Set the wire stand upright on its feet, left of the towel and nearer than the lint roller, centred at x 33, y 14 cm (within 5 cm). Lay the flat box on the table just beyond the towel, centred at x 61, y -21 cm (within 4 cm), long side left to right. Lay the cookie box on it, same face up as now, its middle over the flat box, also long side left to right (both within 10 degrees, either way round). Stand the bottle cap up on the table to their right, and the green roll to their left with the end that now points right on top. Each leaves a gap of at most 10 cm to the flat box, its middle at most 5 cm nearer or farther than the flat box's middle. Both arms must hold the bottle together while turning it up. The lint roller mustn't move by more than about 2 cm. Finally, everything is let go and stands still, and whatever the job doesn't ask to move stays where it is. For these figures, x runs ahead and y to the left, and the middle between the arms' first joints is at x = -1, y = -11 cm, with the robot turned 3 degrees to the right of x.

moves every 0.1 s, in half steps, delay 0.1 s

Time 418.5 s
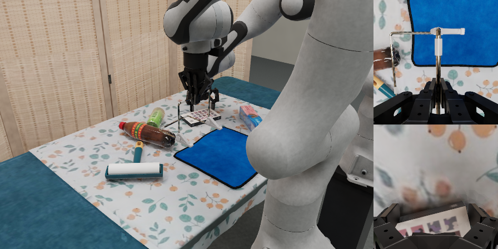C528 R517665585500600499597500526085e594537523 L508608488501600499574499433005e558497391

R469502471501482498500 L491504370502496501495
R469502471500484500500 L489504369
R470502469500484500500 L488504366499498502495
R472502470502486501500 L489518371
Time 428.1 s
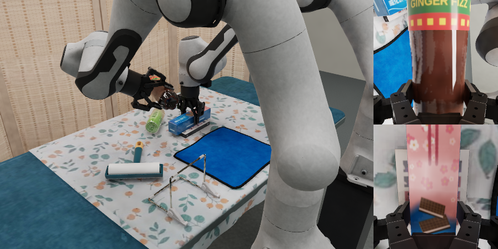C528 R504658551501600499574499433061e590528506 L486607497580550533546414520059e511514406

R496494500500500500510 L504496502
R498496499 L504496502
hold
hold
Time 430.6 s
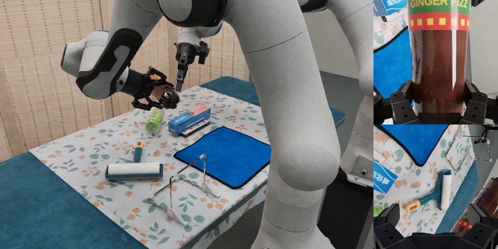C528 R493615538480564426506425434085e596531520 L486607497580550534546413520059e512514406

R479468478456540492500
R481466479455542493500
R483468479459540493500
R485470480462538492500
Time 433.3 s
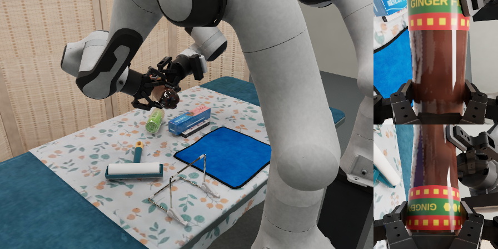C528 R475607517442522422475404490061e599527518 L486607497580550534546413520059e512514406

hold
hold
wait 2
R509496515509500504490 L510504513510500502490
R519492528518500508490 L519510528521500507490
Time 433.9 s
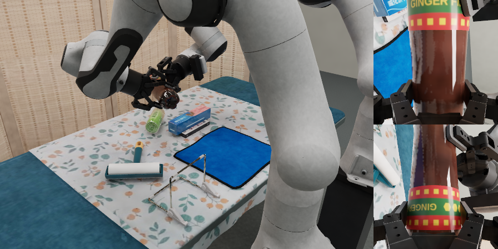C528 R475607517442522422477403490061e599526517 L486607497579550534547414519059e512514406

R539488552536502513490 L538518554536502513490
R552484562545504517490 L547522566544502519490
R559484569551504518490 L553524578550502520490
R558484567551504518490 L551526579550502520490
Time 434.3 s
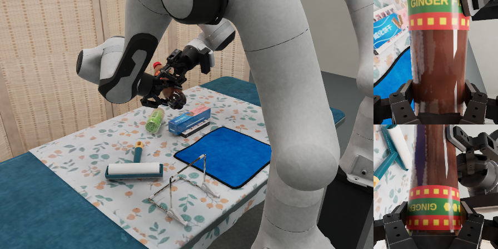C528 R483604529438536430488408464061e605519514 L493611510574548547556418494059e514513408

R555488563551506518490 L547528582550502520490
R557488564553506519490 L548528584550504520490
R558488562552506520490 L548526586551504518490
R557488560550504520490 L546522585551504518490
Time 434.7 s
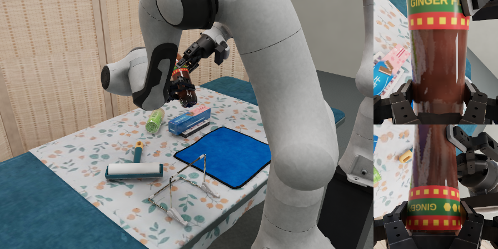C528 R494600542430550448499427431061e615509506 L503615528569537562567435464059e512516412

R558490558551504518490 L545522587551504518490
R559490556551504518490 L546520590551504518490
R559492556551506518490 L546518590551504518490
R557494553551504518490 L546518590551504518490
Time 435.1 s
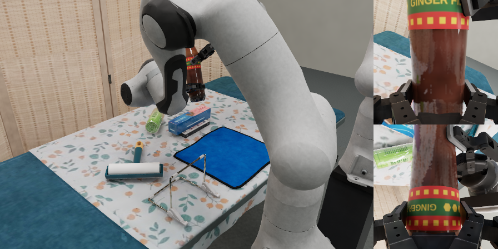C528 R506598555422555470506459409061e623503498 L512619547566520572573463443059e504527420

R555496550547504516490 L541514586547502516490
R551496548545504517490 L540512583546504515490
R537498536534504513490 L530510561532502512490
R525498522523502508490 L522510540521502507490
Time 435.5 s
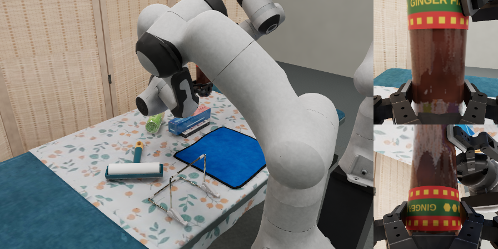C528 R517598565415552491506493400061e628501494 L520620565566502575575494434059e499541429

R508496506509500504490 L507506514507500505490
R502494501 L503504503
R503496499 L503506499497502501526
R503496499 L504508500497502501526
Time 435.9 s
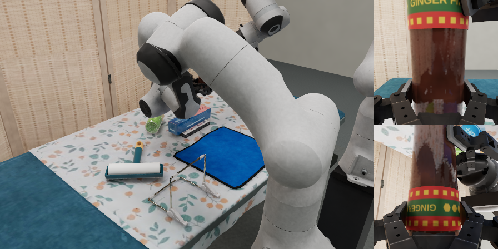C528 R519598567413550495506500400061e629500493 L522620569566498575575500434059e499545432

R503496499 L504508500497502501526
R500496500 L500508500497500501519
R500496500 L498506499500498500510
L498504499
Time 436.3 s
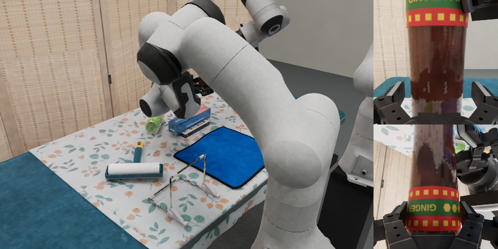C528 R519598567413550495506500400061e629500493 L522620569567499574574500433084e499545432

hold
hold
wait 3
R514504519 L484502482
R527508538 L468502464
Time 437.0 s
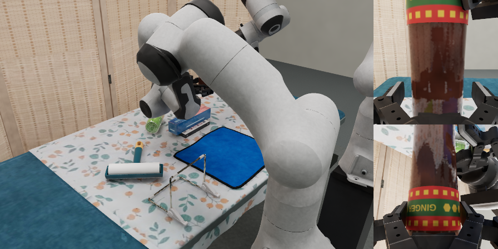C528 R520598567413550495506500400061e629501494 L522621568566499575575500434085e498545431

R546532566 L443502436494500504500
R551552579 L431500424489498506500
R535594559 L435502448474490515500
R515616531 L450510474462486523500
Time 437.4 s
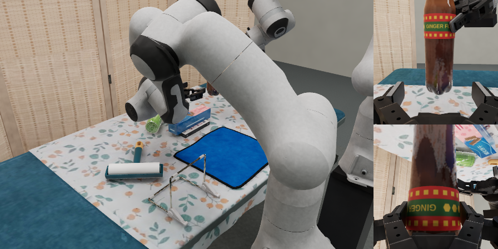C528 R530606580414550495505500400061e627503501 L508622557564506577577499436085e498539425

R496612505 L469512502455484528500
R494588504 L472510510456482527500
R497544507 L468518508457482525500
R498524504 L469518506455482524500
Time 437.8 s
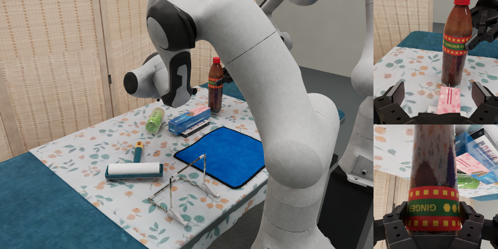C528 R531627582414550494506499400061e622510513 L500624556549541577585496448085e509527426

R499508502500500500524 L469512511454482526500
R498504504500500500524 L468510514456482527500
R499504502500500500524 L467514512456482527493
R500506500500500500518 L462516507454482526493
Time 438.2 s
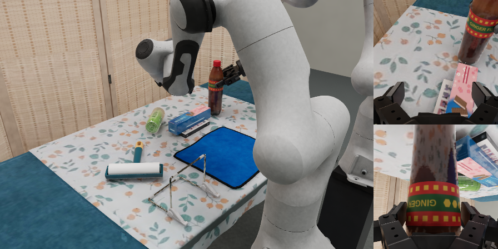C528 R530628582413550495506499400067e621512515 L495627558531568566591497459085e519522431

R502510496501500498509 L464510508454480526495
R502510496 L466508509454480526500
R501508498 L463512510453480528500
R500504500 L460514511453480528500
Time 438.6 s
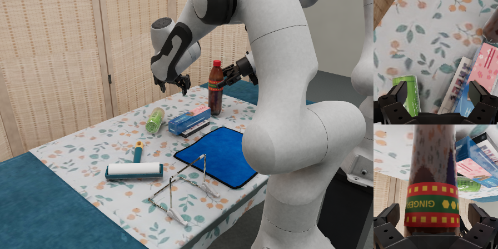C528 R530629582414550495506500400085e621512515 L487630560506592539596505473078e532525442

L461508514455480528500
L462506512455480528500
L462504512458482526500
L466504513461482524500
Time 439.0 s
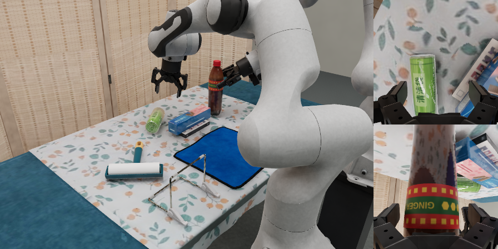C528 R530629582414550495506500400085e621512515 L480633561484598506597517483078e539537454

L472500510472486519500
L482496507481492514500
L490492502491496505500
L493492501
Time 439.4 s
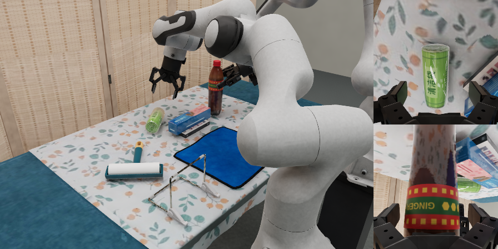C528 R530629582414550495506500400085e621512515 L476635563473595486596525487078e539554461

L499494502
L502496501
L502496501
L500496500
L500496500
hold
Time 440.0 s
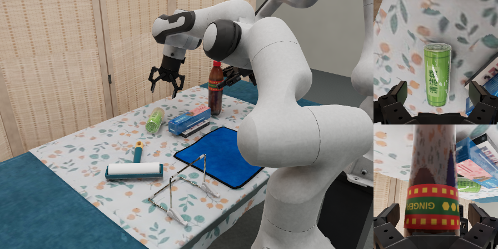C528 R530629582414550495506500400085e621512515 L476634563473595486596525487078e538556462

hold
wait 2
R523486501 L494520498
R547474503 L490540493
R584450502 L478576490
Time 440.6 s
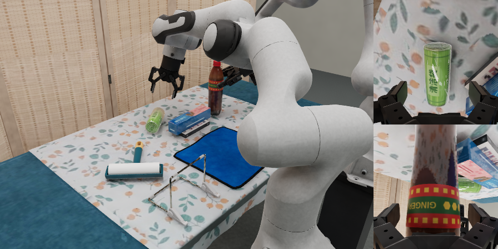C528 R533628583414551496505500400085e622511514 L475636562473595485596525487078e538557462

R603438499 L472596488
R586450498 L474592491
R557466494 L479574493502498501500
R518492493 L487546499502498501460
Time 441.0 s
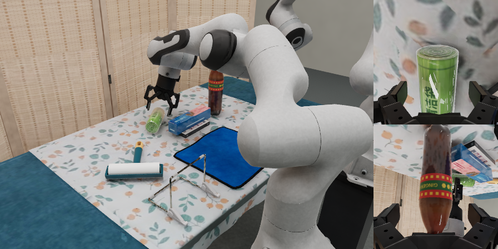C528 R550617584414550496505501400085e631504506 L470654559473595485596526488078e536563463

R505496493 L491534500503500499460
R502498496 L495518502501502498460
R502500496 L496506500500502500460
R502500496 L501498503500500500460
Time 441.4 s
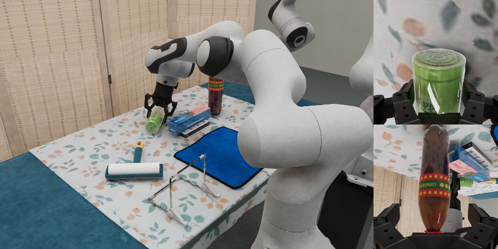C528 R552617584414550495506500400085e632504505 L468660559473595485596526488055e534567463

R502500496 L501498503500500500460
L499498502500500500460
L499498502500500500460
hold
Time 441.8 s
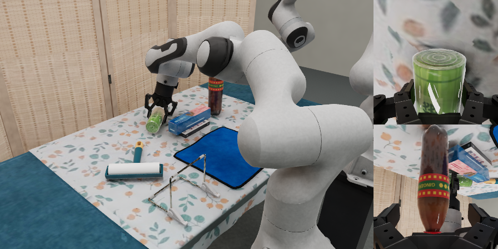C528 R552617584414550495506500400085e632504505 L469660559473595485596526488053e534567463

hold
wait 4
L500478500
L500456500
L498422490508506492490
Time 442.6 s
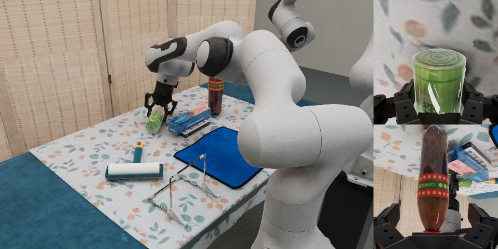C528 R552617584414550495506500400085e632504505 L468660559473595485596526488053e534567463

L496408479515512487490
L493426460526520476490
L494450454531526470490
L492474453534528467490
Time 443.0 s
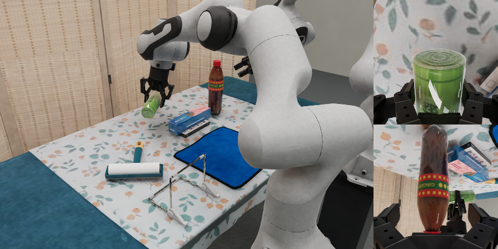C528 R552617584414550495506500400085e632504505 L467641556481598497597518482053e534546457

L491472455534528467490
L498470460534526467490
L502472461534526467490
L505478463534528467490
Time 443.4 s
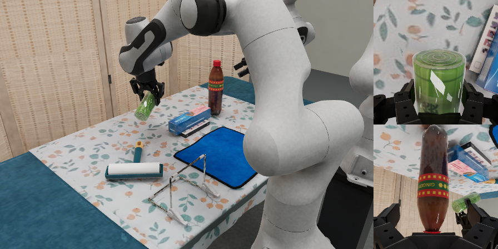C528 R552617584414550495506500400085e632504505 L465634546510596525593500462053e522530441

L510480463534528467490
L514484463534526467490
L517486466534526467490
L521492468534526467490
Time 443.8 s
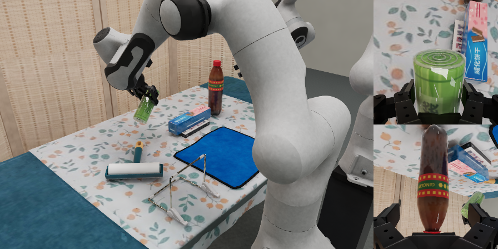C528 R552617584414550495506500400085e632504505 L467630538539582542581490442053e512528430

L520494469534526467490
L522496470533526469490
L524498471531526468490
L526502474532526466490
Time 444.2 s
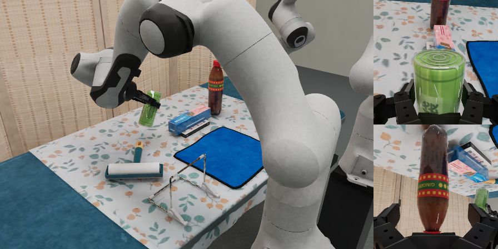C528 R552617584414550495506500400085e632504505 L471629531565558548565489425053e501534424

L528504475532528466490
L526512474531526468490
L526516474531526470490
L519536482523518477490
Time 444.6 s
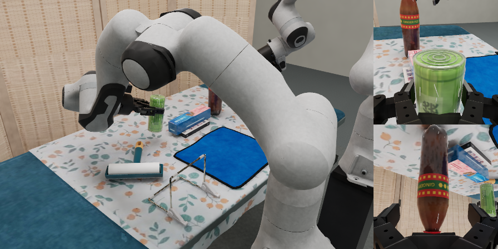C528 R552617584414550495506500400085e632504505 L477631524585529543546496411053e491548422

L511552490513512484490
L507540499505504493490
L506522502
L500504504499500502532
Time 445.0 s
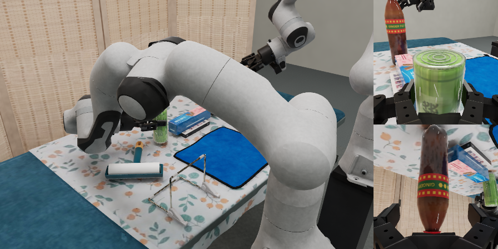C528 R552617584414550495506500400085e632504505 L479640522591517539539500408053e486563423

L502502501500500500532
L504502502501500498532
L504502502500500500525
L504504502500500500515
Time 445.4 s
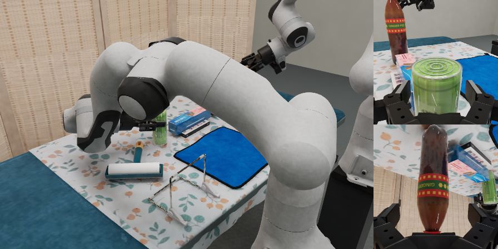C528 R552617584414550495506500400085e632504505 L479640522591517538539500408074e486563423

L504504502498498499506
L504504502
hold
hold
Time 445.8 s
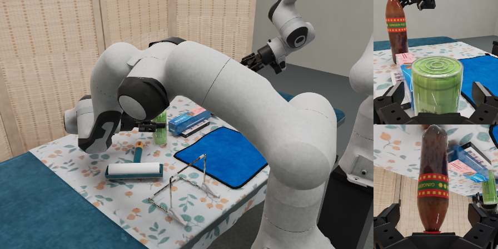C528 R552617584414550495506500400085e632504505 L479640522590517539540500408085e486563423

hold
hold
hold
hold
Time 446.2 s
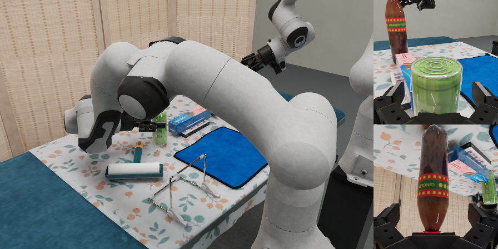C528 R552617584414550495506500400085e632504505 L479640522590517539540499408085e486563423

L485494494
L471490487
L445474476
L430466470
L432454470
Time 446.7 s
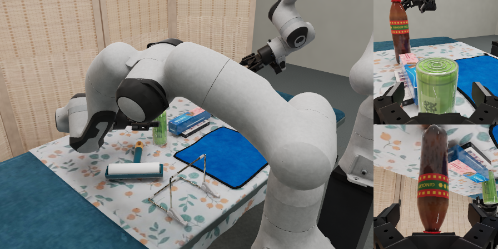C528 R552617584414550495506500400085e632504505 L471637519590518540540500408085e485564421

L441448474
L463460484
L476474490
L492494494
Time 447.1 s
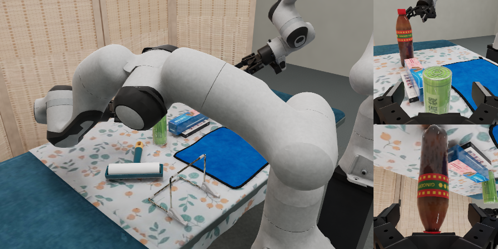C528 R552617584414550495506500400085e632504505 L461627514590518539540500408085e484567419

hold
hold
hold
hold
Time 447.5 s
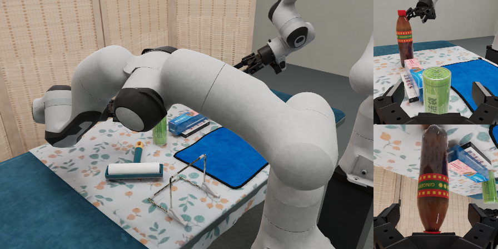C528 R552617584414550495506500400085e632504505 L460627514590517539540500408085e484567419

hold
hold
hold
hold
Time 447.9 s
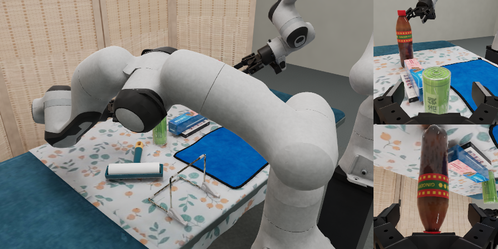C528 R552617584414550495506500400085e632504505 L460627514590517539540499408085e484568419

hold
hold
hold
hold
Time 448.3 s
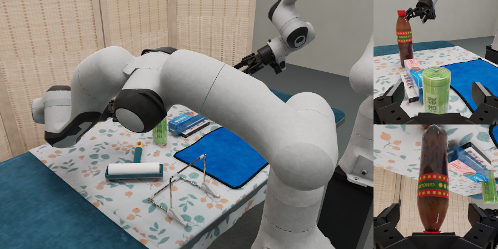C528 R552617584414550495506500400085e632504505 L460627514590517539540499408085e484568419

hold
hold
hold
hold
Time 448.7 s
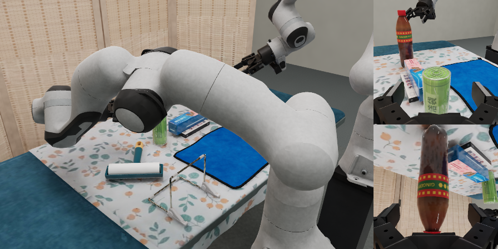C528 R552617584414550495506500400085e632504505 L460627514590517539540499408085e484568419

hold
hold
hold
hold
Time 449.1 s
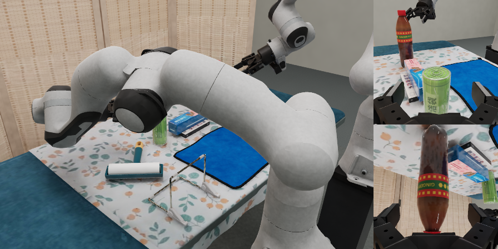C528 R552617584414550495506500400085e632504505 L460627514590517539540499408085e484568419

done
